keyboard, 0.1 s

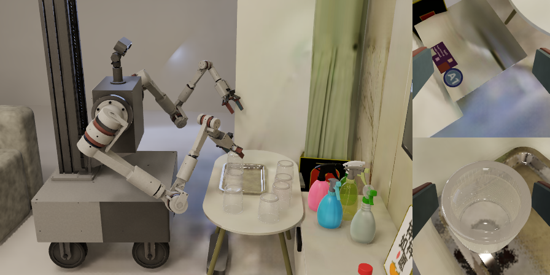R 136 779 1905, 48 70 52, 73 1 -68, 76. L 176 713 2372, 51 74 -44, -64 -1 -77, 78. Base. Camera 867, 0 34 94, 100 0 0

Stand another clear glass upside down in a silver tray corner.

R> d1 r6 s1 z2
